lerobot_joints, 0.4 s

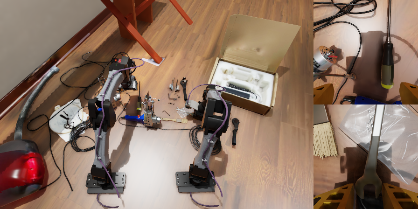R joints -15 119 80 -51 -19 -88, 378 -277 27, 9 32 -94, 95 -30 -1, 26. L joints -12 131 129 -73 -4 -14, 494 137 154, 28 2 -96, 4 -100 -1, 65. Camera -180 -48 981, 56 1 -83, -1 -100 -2
{"right_j1.pos": -15.4, "right_j2.pos": 118.7, "right_j3.pos": 80.3, "right_j4.pos": -51.4, "right_j5.pos": -19.4, "right_j6.pos": -87.6, "right_grip.pos": 28, "left_j1.pos": -12.4, "left_j2.pos": 131.0, "left_j3.pos": 129.0, "left_j4.pos": -72.7, "left_j5.pos": -4.4, "left_j6.pos": -13.7, "left_grip.pos": 70}

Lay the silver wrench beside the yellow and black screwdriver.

{"right_j1.pos": -14.8, "right_j2.pos": 117.8, "right_j3.pos": 81.3, "right_j4.pos": -53.0, "right_j5.pos": -19.6, "right_j6.pos": -86.9, "right_grip.pos": 0, "left_j1.pos": -12.4, "left_j2.pos": 131.0, "left_j3.pos": 129.0, "left_j4.pos": -72.7, "left_j5.pos": -4.4, "left_j6.pos": -13.7, "left_grip.pos": 70}
